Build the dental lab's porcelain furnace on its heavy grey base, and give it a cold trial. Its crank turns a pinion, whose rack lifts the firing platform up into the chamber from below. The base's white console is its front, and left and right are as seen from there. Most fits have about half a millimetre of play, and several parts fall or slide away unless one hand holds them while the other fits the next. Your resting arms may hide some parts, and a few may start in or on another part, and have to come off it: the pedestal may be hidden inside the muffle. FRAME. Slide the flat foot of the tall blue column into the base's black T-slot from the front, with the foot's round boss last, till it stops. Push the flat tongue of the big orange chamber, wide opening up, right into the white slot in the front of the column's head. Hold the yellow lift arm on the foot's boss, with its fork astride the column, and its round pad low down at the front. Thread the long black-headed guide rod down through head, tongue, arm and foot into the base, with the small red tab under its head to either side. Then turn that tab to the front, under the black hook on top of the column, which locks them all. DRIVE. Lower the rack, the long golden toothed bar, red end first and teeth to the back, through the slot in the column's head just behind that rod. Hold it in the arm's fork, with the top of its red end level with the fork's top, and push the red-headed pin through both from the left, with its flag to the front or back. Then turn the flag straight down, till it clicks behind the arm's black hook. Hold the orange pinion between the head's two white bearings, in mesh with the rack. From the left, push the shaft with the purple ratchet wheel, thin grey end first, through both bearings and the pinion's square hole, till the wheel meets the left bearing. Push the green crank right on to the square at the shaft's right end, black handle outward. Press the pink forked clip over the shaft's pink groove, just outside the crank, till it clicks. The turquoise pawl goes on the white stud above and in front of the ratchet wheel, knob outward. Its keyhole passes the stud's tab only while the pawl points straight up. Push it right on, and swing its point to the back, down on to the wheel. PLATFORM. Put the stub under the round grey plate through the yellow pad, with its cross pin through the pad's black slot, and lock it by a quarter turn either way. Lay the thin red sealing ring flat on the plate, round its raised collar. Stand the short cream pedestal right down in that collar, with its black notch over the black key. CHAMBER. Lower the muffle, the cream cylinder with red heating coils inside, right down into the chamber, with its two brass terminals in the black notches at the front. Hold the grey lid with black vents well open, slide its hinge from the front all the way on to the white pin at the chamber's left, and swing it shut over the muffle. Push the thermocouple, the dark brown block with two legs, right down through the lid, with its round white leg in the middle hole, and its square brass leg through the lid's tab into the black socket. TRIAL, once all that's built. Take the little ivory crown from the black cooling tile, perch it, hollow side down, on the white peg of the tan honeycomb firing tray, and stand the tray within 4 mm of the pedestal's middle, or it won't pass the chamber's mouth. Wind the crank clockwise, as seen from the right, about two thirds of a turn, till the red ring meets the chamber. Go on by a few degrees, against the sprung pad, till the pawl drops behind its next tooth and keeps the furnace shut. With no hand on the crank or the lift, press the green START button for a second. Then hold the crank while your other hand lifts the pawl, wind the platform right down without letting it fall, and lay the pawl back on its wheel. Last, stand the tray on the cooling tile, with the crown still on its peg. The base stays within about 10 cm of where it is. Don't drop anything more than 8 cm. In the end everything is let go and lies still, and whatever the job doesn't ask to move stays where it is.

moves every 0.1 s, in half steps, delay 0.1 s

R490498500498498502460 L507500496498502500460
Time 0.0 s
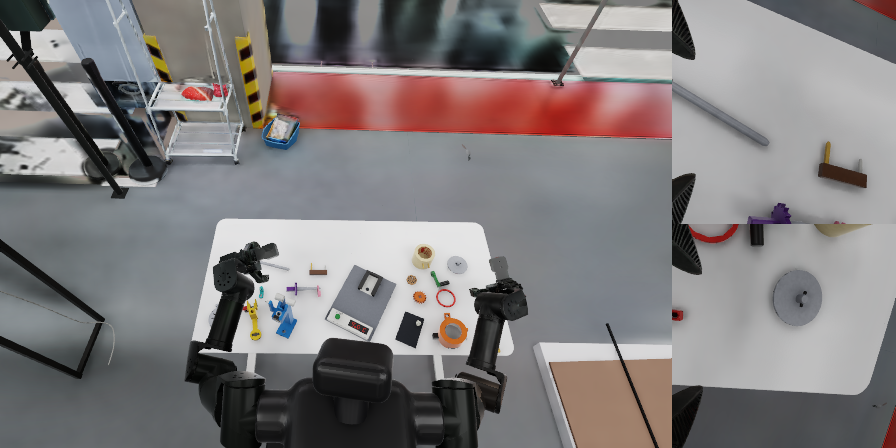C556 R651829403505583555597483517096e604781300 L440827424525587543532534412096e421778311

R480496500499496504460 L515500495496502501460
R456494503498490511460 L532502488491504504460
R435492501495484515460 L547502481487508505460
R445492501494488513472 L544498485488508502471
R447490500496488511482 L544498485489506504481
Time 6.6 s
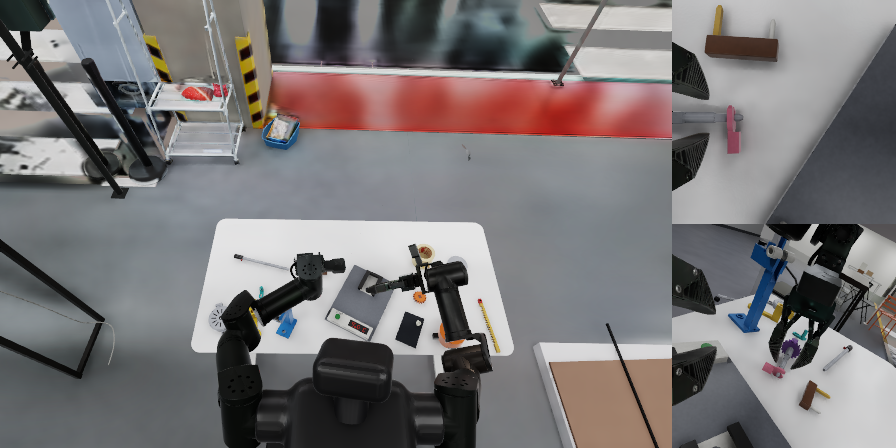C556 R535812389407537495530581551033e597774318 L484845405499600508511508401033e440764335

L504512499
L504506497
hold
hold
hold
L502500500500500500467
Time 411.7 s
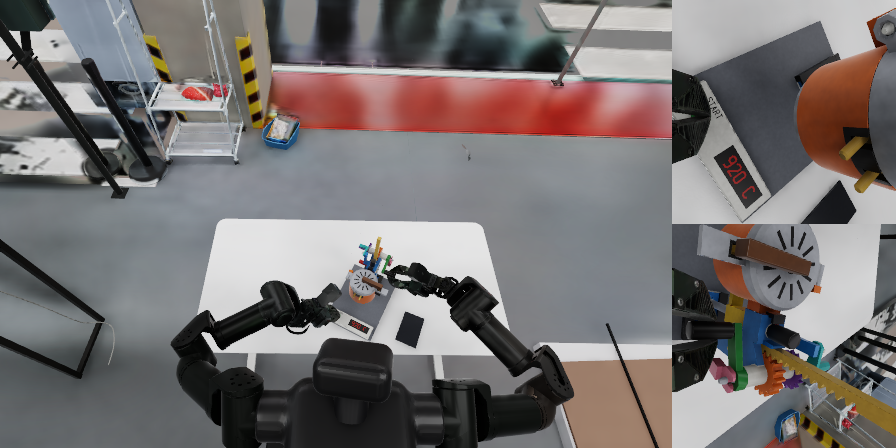C556 R554800400440561551544471585017e634752292 L510833375548582531555500416000e411764318

R508518498
R508522500
R509524502
R509526504
R509526504
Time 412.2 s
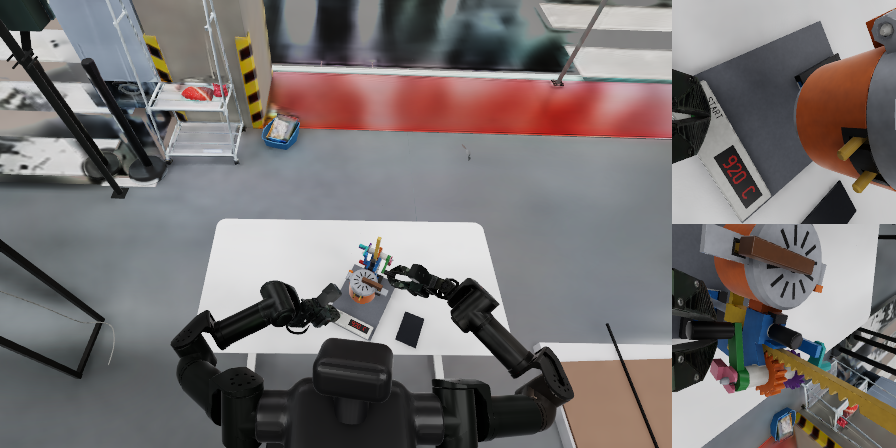C556 R555801400439560552544471585017e634753291 L510833375548582531555500416000e411764318

R509522502
R508518500
R508518500
R508518500
R508518500
R508518500
R508518500
R508516498
R504508499498500498528
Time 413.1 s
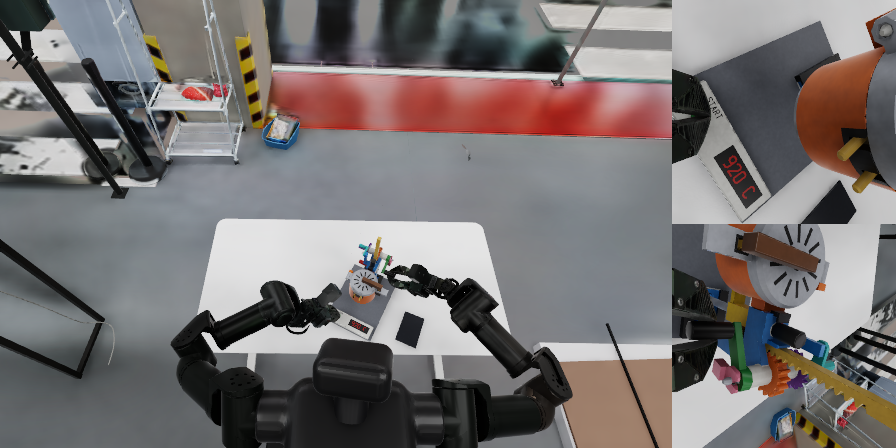C556 R555802401439560552544471585017e634753292 L510833375548582531555500416000e411764318

R502500500500500500528
R504506499498500498523
R510530490493502497509
R510538488491502498500
R511540486491502498500
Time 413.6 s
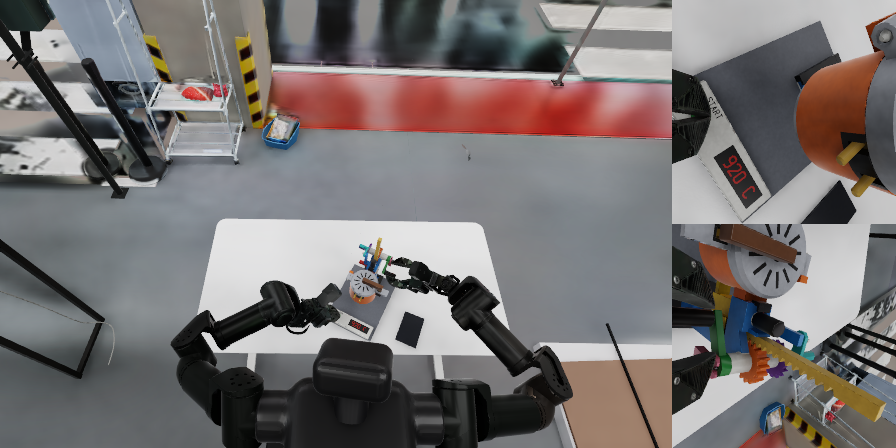C556 R553796403437557554543467584043e634753292 L510833375548582531555500416000e411764318

R511540486491502496500
R513540485489504496500
R508528490493502497500
R505516495
R503510495
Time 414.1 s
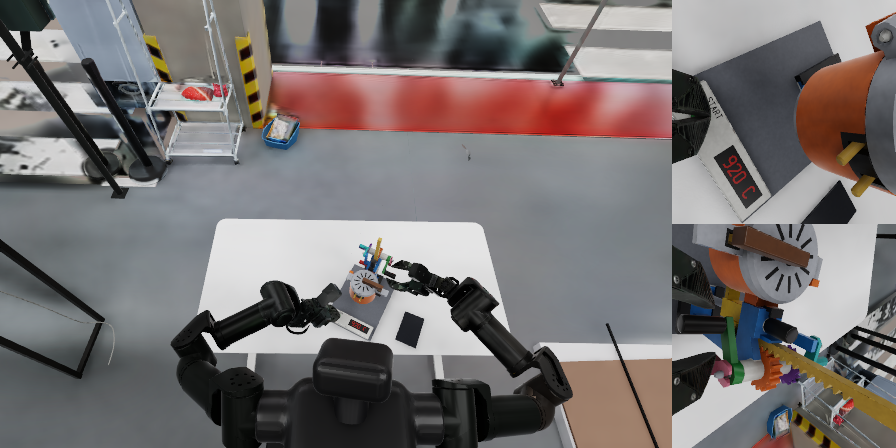C556 R554800401439559553543469585043e634753292 L510833375548582531555500416000e411764318

R502506498
hold
hold
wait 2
R507494493 L500504500
R512486487 L502506500
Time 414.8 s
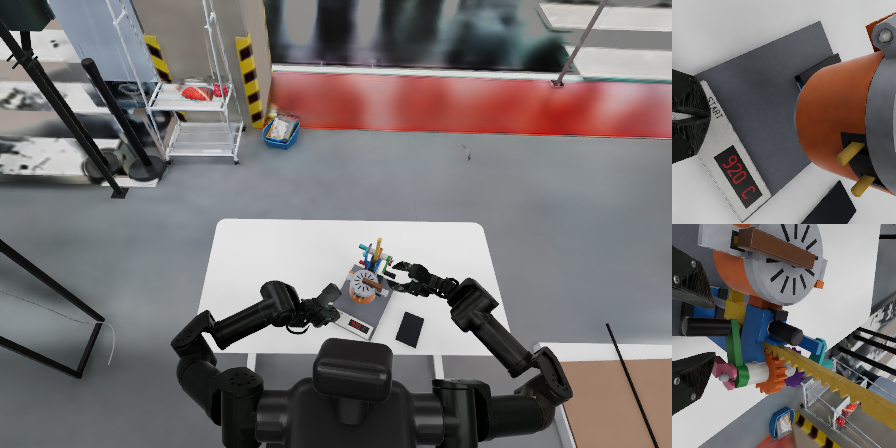C556 R555801401439560552543470585043e634752291 L510833375548582531555500416000e411764318

R523474481500502500500 L502512502
R528470476 L502514502
R523478483 L504510497
R520484486500500498500 L504508497
R515482485 L504508499
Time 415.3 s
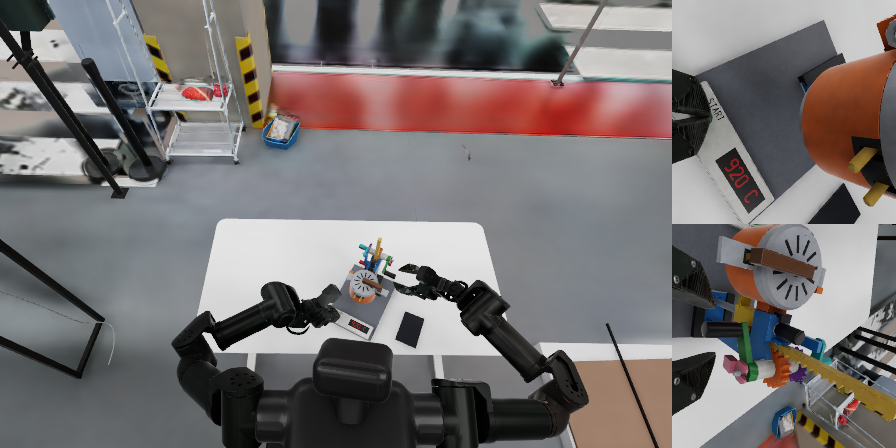C556 R560796396439560552544471585043e638745287 L510836375548582531555500416000e411765318

R518482488500500498500 L502508500
R514486489 L504506499
R509488492 L504506499
R504492497 L504508499
R502496500 L502510498
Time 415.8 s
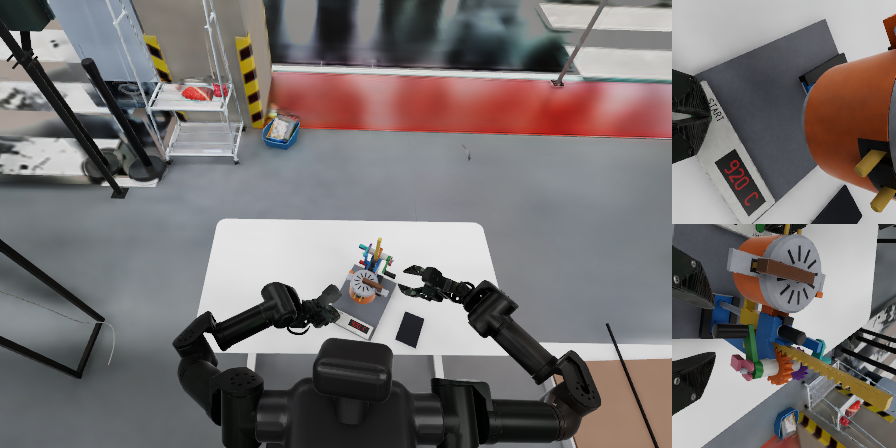C556 R563794393440561551543471585043e641738285 L510837376548582531555500416000e412765318

R500496500 L502510498
R498496502 L502512498
R498496502 L502512498
R498496502 L502512498
L501510496
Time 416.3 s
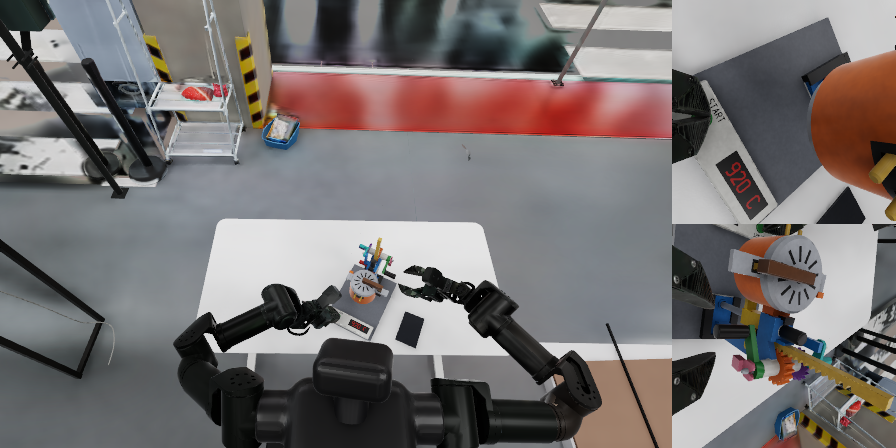C556 R563794393440561551544471585043e641738285 L510839376548582531555500416000e412765318

L501506496
L501506496
L501506496
L501506496
L501504496
L501504496
L499504496
L499504496
L499504496
L499504496
L499504496
L499504496
L499504496
L499504496
L499504496
L499504496
L499504496
L499504496
L499504496
L499492496500500502531
L499482496500500502531
L503446504502504502525
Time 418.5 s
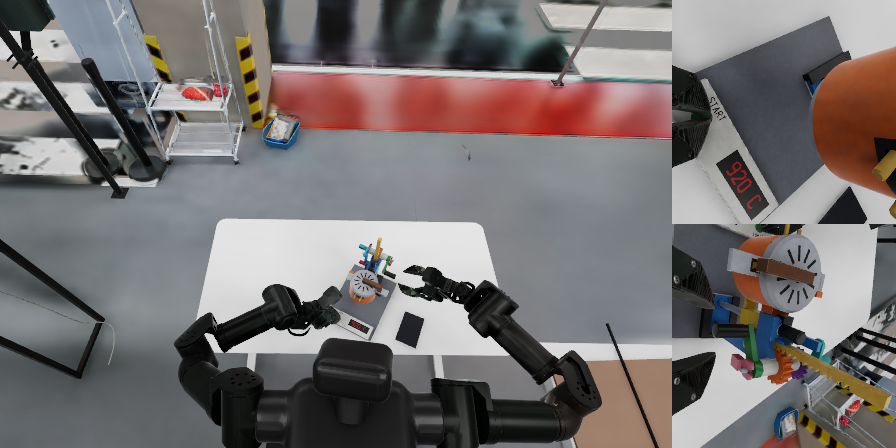C556 R563793393440561551544471585043e641738285 L510839375547583531555500416012e412765318

L503414514506506501511
L508406541520516500500
L507422554529524500500
L501438555529526502500
L499444555529528502500
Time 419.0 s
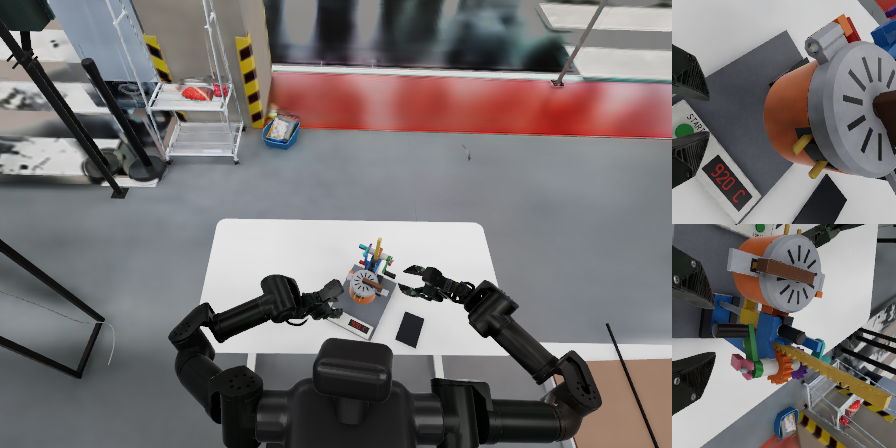C556 R563793393440561551544471585043e641738285 L511823381550580534543511410031e410758322

L495444566529528500500
L490442573528526499500
L488440576529524500500
L489440569527526501500
L498440562527528503500
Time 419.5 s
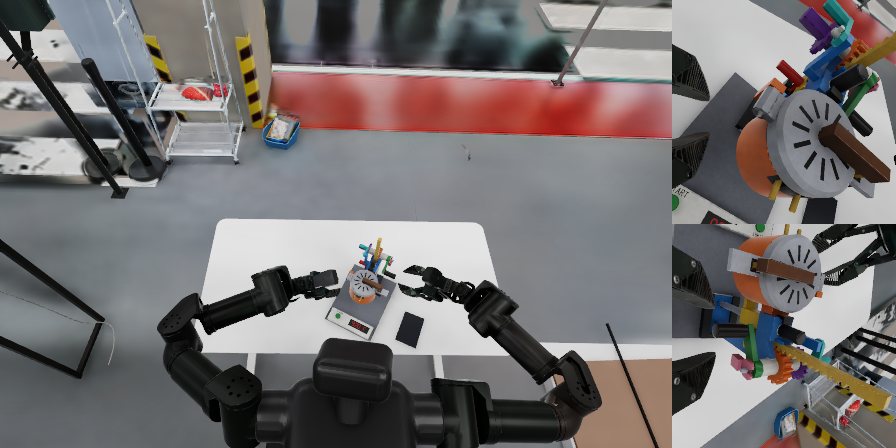C556 R563793393440561551544471585043e641738285 L510810396559571538519533408031e405748324

L497446556527526505500e497484505
L507446544527526505500e501490506
L510446541525526505500
L519440535525528505500
L525438534527528505500
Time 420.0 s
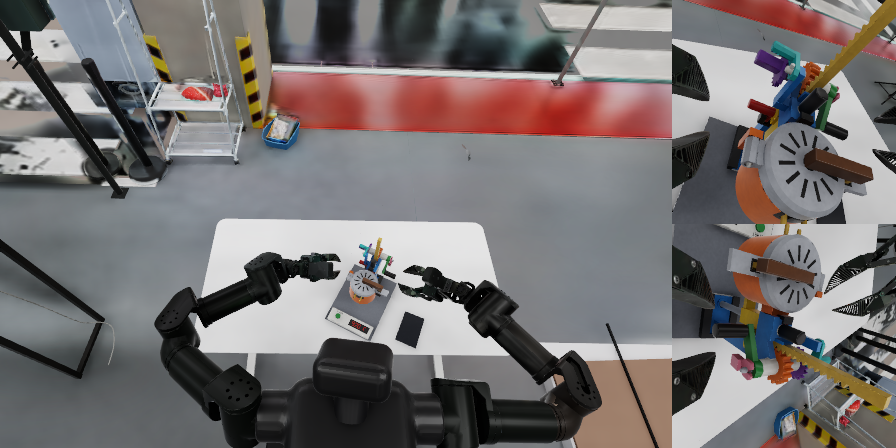C556 R563793393440561551544471585043e641738285 L511798407566565537495554416031e405744327

L532436530527528505500
L534436530527526505500
L540430527527526503500
L544428526527526503500
L526452517517516503500
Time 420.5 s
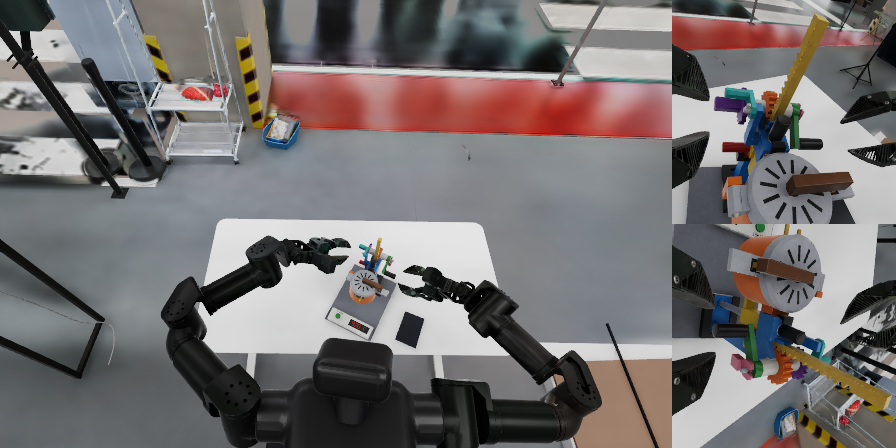C556 R563793393440561551544471585043e641738285 L520784414572560535473571435031e409740332

L508478509506504501500
L500492502
L502492500
L502492500
L502492502
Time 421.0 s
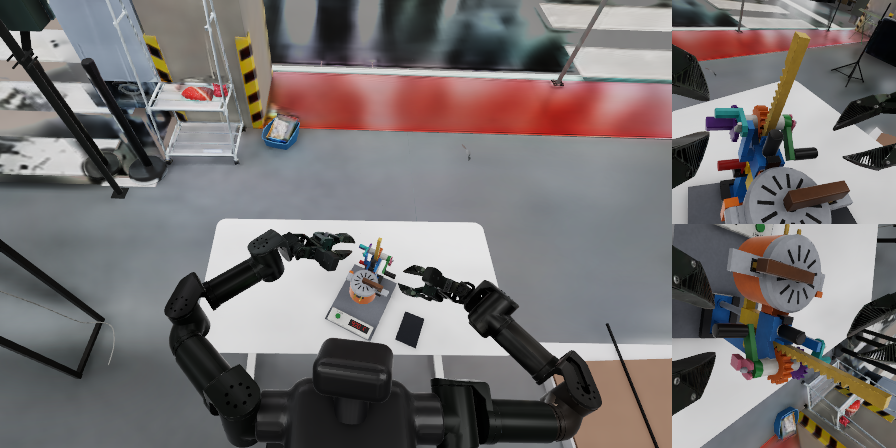C556 R563793393440561551544471585043e641738285 L522780415573559534470573439031e411739334

L502494502
L500494500
L500496500
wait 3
R495508505504500497496 L514510507
R490516510509500496500 L529520513
R482526510511500496500 L542532514
R482528510509500494500 L540538515
R481526508507500496500 L533536514
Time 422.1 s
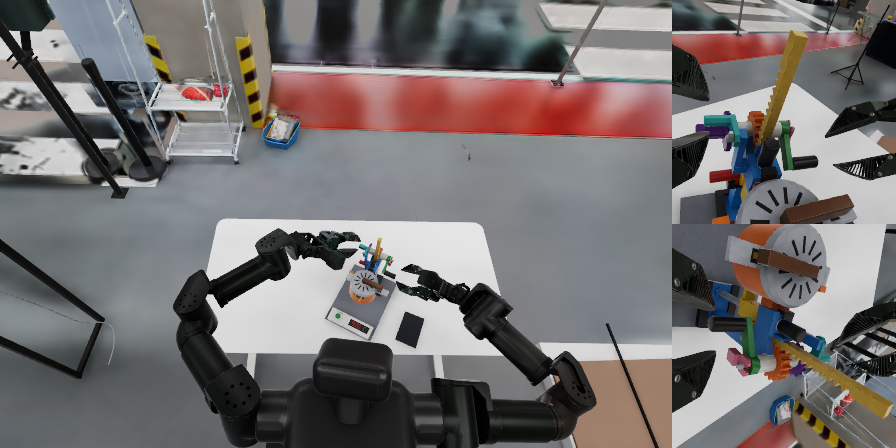C556 R561796396442559556543463583040e640742285 L528782418574558535470574440031e416740337

R485516509508500498500 L527528511
R492512502 L515518505
R493514504 L504510499
R492516510 L500506498
R487516509 L500506498
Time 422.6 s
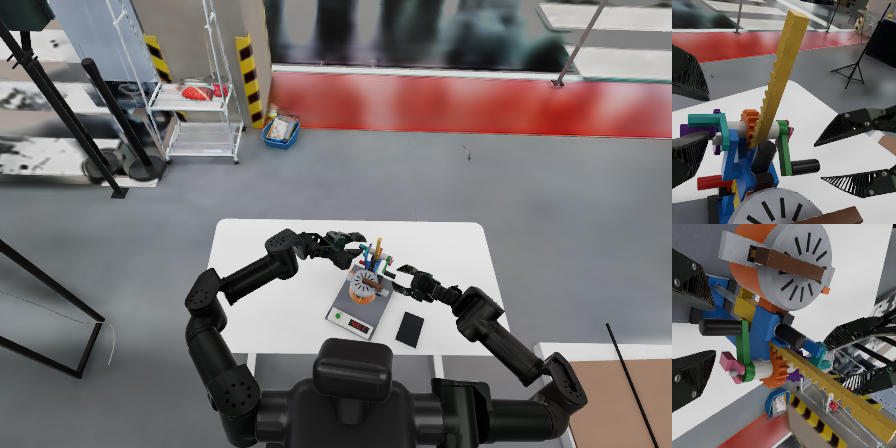C556 R559798398443557559542459581040e638747286 L533786420574558535470574440031e421742339

R491514508 L500506498
R491514506 L500506498
R493514505 L500504500
R491512506
R495510505
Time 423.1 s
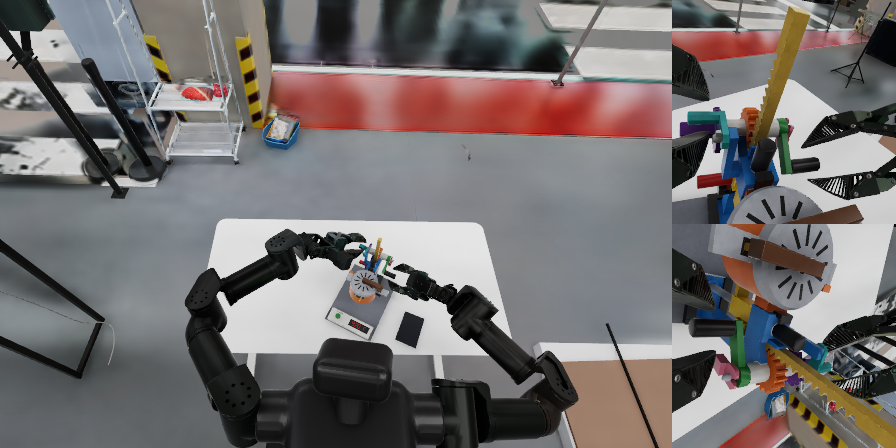C556 R556801400443557559542459581040e635751288 L533787420573558535470574440031e421742339

R498508500
R502508498
R502506498
R502506498
R502506498
R500506498
R500504498
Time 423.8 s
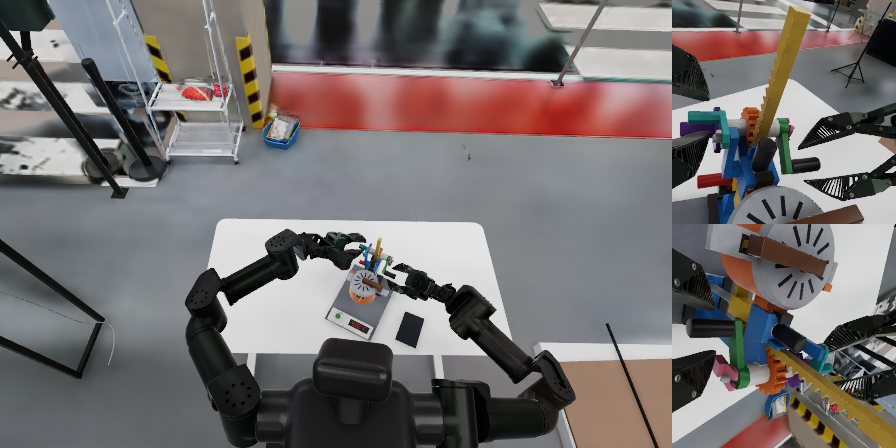C556 R555802401443557559542459581040e635753289 L533787420573558535470574440031e421742339

hold
hold
hold
R500500500500500498460 L500500500500500500469
R500500500500500498460 L500500500500500500469
R498498500500498500471 L500500500500500500478
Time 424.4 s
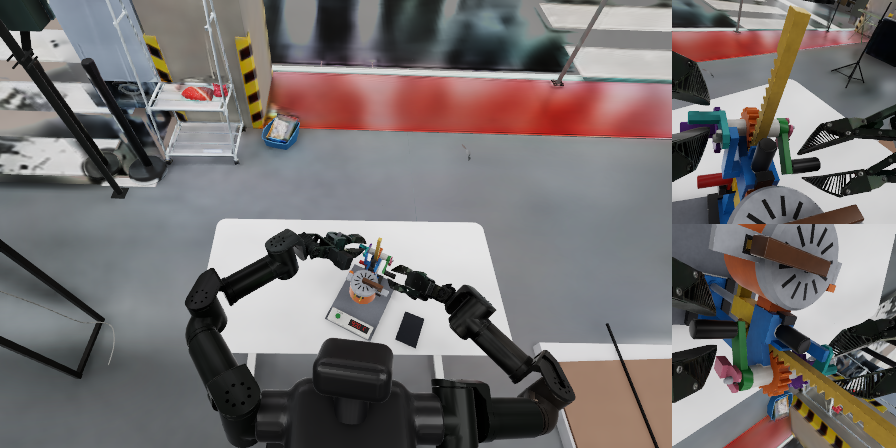C556 R556803401444558559542459581024e635753289 L532787420573558535470574440017e421742339

R498496500500498502483 L500498500500500500489
R498496500500500500483 L500498500500500500489
R498498500500500500483 L500498500500500500489
hold
hold
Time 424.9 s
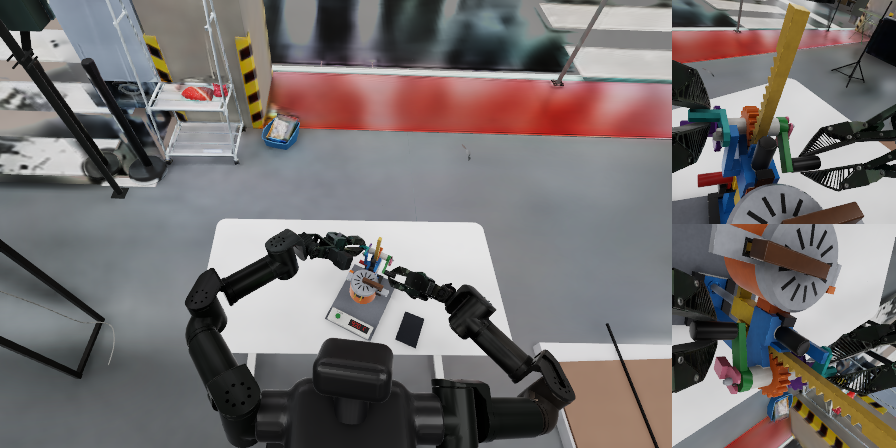C556 R556803401443558558542459581018e635752289 L532787420573559535470574439012e421742339

hold
hold
R496486501
R494476501
R494474501
R495474505
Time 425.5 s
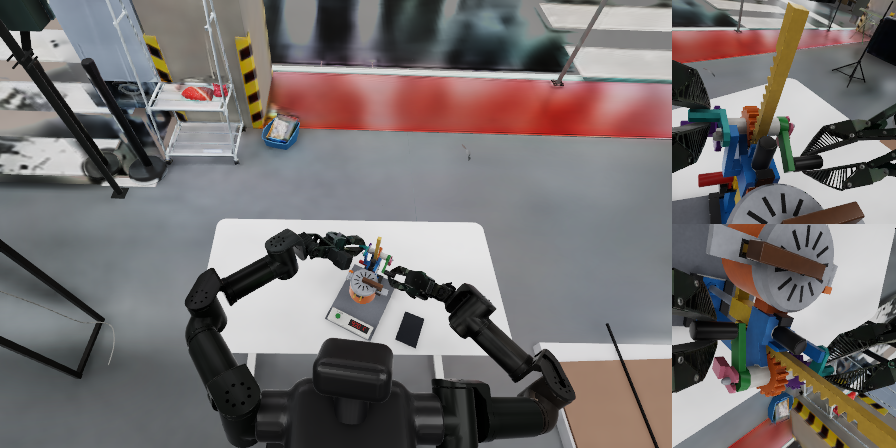C556 R555802400443559557542460582018e635752290 L532787420573559535470574439012e421742339

R493472507
R491468508
R492470510 L502498500511500494490
R494472509506498501490 L500494500522500489490
R492474510507498503490 L499494496524500487490
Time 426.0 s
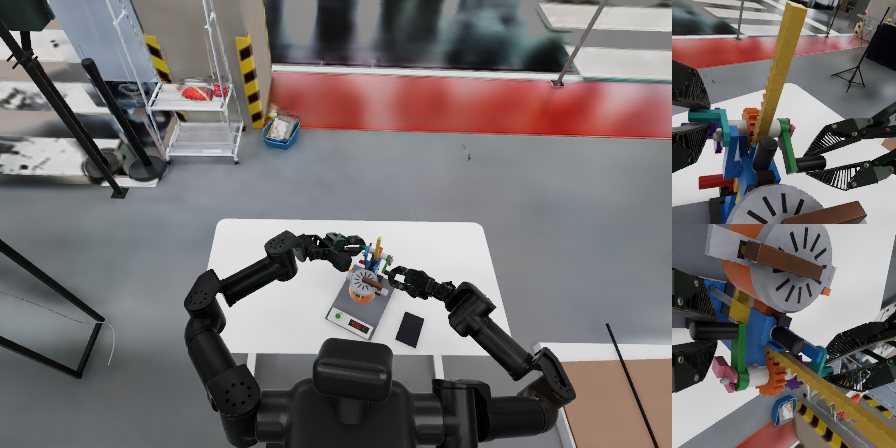C556 R555801400444561557542462582018e635752290 L532787421575555538472578444012e419743338

R492474510507500503490 L499494496524502487490
R494474509507500503490 L499494496526502487490
R494474509506498501490 L499494496526500487490
R494476509506498501490 L499494496524500487490
R494478509506500501490 L499494496524500487490
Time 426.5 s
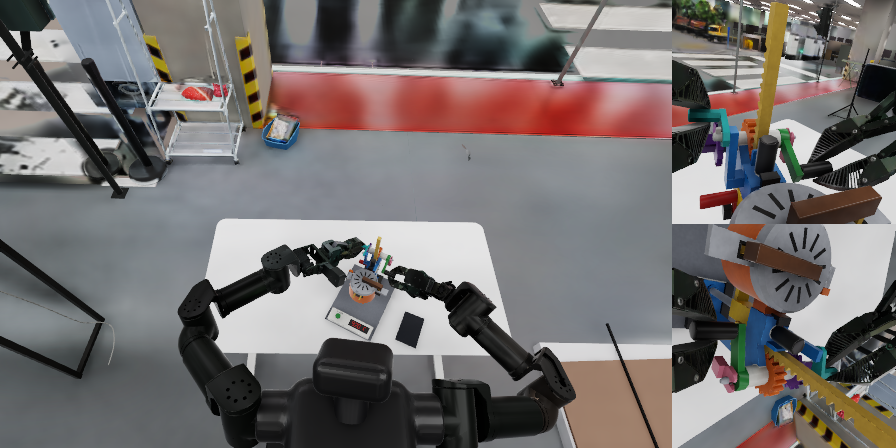C556 R555801400444561556542462582018e635752290 L532785420580535548482591464012e415747334

R494478509507500503490 L499498496513500491490
R493478507507500503490
R494478509506500501490
R494478509
R494478509
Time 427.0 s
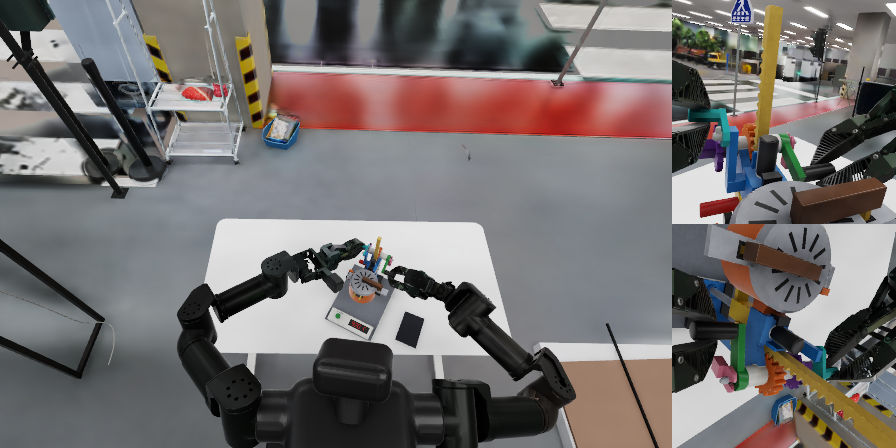C556 R555801400444561557542462582018e635752290 L532784420581527551486595471012e414749332

R494478509507498503490
R494478509507498503490
R496478509
R495478507
R495480507
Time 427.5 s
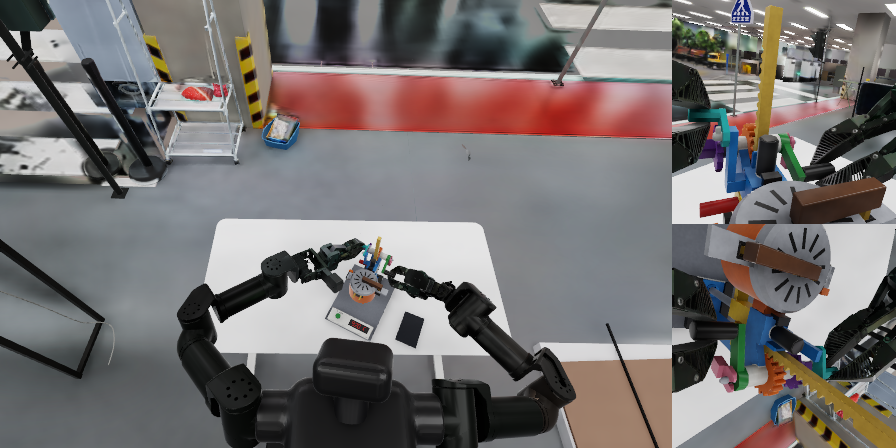C556 R555800400444560557542462582018e635752290 L532784420582527551486595471012e414749332

R496480509
R496480509
R495480507
R497490507
R501500506
R503514505
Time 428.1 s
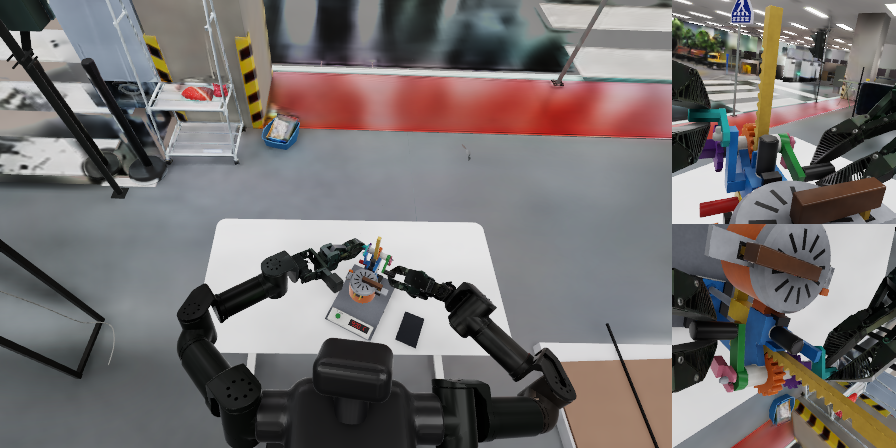C556 R555800400443560557541461582018e635752290 L532784420582527551486595471012e414749332

R507526505
R509530506
R510530508
R510528510
R512526510
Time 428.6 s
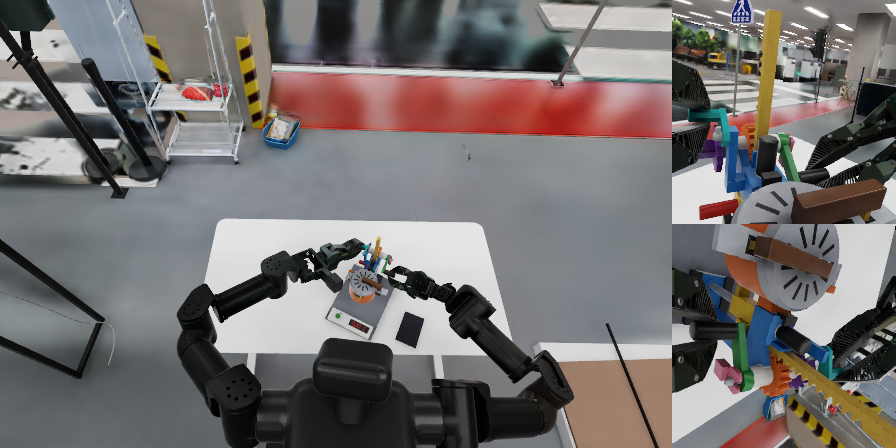C556 R556804402442557558541459581018e634754289 L532784420581527551486595471012e414749332

R513522512
R513522514
R513520514
R513518516
R513516516
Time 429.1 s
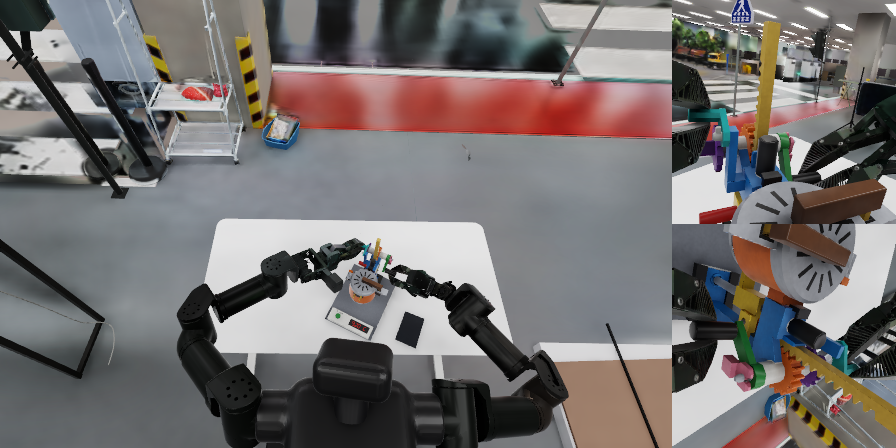C556 R557807405442557558541459581018e633756291 L532784420582527551486595471012e414749332

R514514518
R516512517
R516510517
R514508518
R514506518
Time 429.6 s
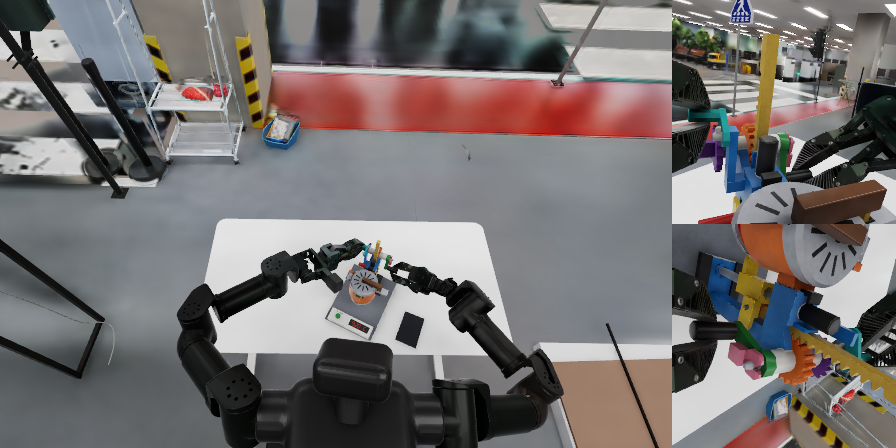C556 R559809409442558558541459581018e631758293 L532784420582527551486595471012e414749332

R511504516
R511502516
R509500516
R509500515
R509500513
